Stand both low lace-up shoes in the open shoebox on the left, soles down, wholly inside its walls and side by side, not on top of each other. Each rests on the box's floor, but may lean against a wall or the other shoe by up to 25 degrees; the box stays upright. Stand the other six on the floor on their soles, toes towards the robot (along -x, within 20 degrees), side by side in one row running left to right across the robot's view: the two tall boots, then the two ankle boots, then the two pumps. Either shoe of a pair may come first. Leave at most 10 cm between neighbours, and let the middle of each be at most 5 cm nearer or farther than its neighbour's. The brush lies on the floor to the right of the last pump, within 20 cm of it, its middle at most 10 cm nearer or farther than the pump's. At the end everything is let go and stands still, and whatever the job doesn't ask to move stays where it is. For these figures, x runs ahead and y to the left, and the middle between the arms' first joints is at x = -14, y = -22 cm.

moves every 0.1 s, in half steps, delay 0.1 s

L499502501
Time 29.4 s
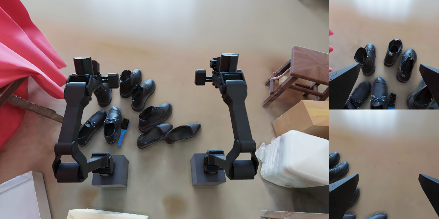C563 R556664381498564577600500502086 L430667378497567574600501503085

L494508503499494496500
L487518504496488490500
L482528504494482486500
L475538506493476482500
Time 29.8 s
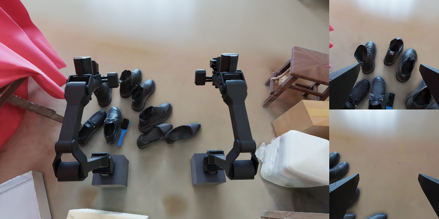C563 R556664381498564577600500502085 L428670379496569572600497509085

L468546507490470476500
L463554506490466473500
L460562503490462470500
L456568502488456469500
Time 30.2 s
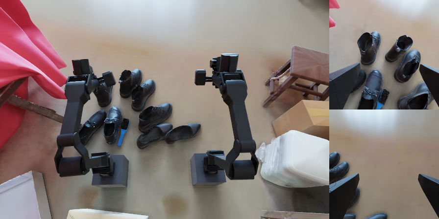C563 R556664381498564577600500502085 L422680379492575566594483531085

L452572498488450466500
L449576492487448465500
L449580486488444463500
L449582481488440463500
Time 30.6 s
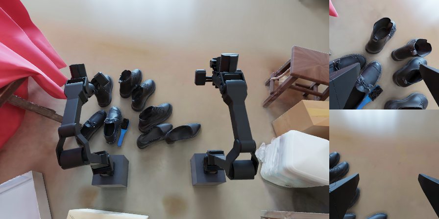C563 R556664381498564577600500502085 L412694378488583555571468563085

L449586475488438463500
L450586468488436463500
L452584464490434465500
L456582459491434466500
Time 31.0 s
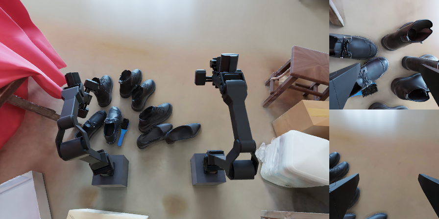C563 R556664381498564577600500502086 L402711372487590542528463589085

L460580455490432468500
L466576452491432469500
L471572449491434472500
L475568448490438473500
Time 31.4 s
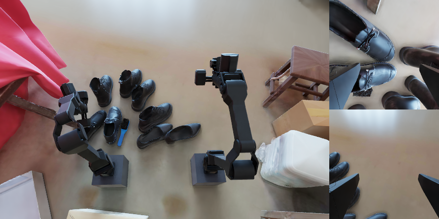C563 R556664381498564577600500502086 L394729361490596528470470591085

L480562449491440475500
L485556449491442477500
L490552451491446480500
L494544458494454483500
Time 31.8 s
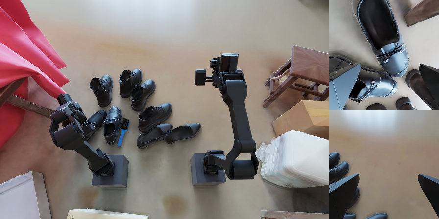C563 R556664381498564577600500502086 L391739352494598519437482575085

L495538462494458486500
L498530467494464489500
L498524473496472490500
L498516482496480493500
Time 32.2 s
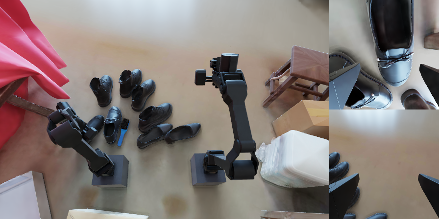C563 R556664381498564577600500502086 L391746345499599513417492555085

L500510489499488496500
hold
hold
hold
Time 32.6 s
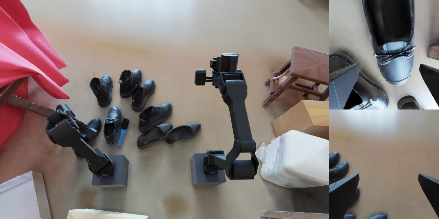C563 R556664381498564577600500502086 L390748343500599512413494548085

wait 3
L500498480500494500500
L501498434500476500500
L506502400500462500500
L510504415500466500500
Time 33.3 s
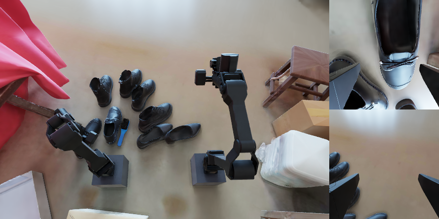C563 R556664381498564577600500502086 L391747335499599512408494540085

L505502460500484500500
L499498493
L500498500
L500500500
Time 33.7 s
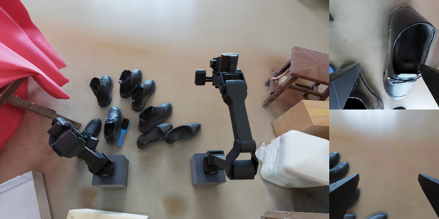C563 R556664381498564577600500502086 L392747327498599512405494529085

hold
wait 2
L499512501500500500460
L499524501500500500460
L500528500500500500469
